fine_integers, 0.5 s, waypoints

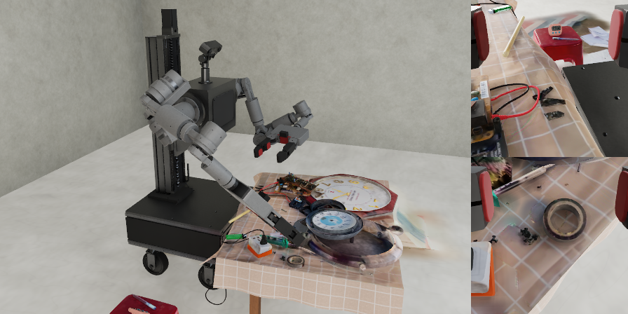R 641 -559 122, 50 48 -73, 74 -67 7, 106. L 367 73 150, -22 -95 -21, -97 23 -5, 106. Base. Camera 955 -1812 861, -35 87 -34, 93 37 0
64066,-55901,12170,-24628,-11356,-10232,10600,36728,7258,15012,11475,-15078,9864,10600,0,0,0

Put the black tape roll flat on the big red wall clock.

65875,-56417,8231,-24980,-10109,-10052,10600,36728,7260,15012,11488,-15056,9881,10600,0,0,24
